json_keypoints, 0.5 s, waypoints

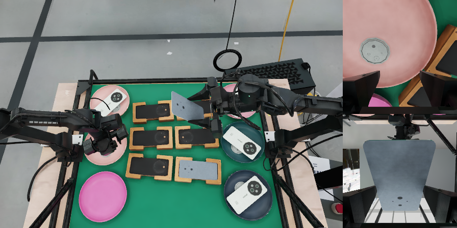R 30 -60 368, 1 96 -28, -100 1 0, 73. L 11 266 67, -13 -17 -98, 41 -91 10, 65. Camera -274 -6 989, 42 1 -91, -1 -100 -2
{"right": {"points": [28.2, -175.3, 401.9, 76.2, -60.7, 368.2, -17.1, -59.7, 367.7]}, "left": {"points": [25.9, 285.6, 184.3, 28.1, 227.1, 71.2, -7.0, 304.3, 62.7]}}

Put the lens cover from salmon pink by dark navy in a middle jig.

{"right": {"points": [28.2, -174.6, 402.0, 55.3, -59.7, 368.3, 3.0, -59.2, 368.3]}, "left": {"points": [20.9, 315.3, 151.2, 10.7, 270.3, 32.5, -8.7, 353.3, 33.3]}}
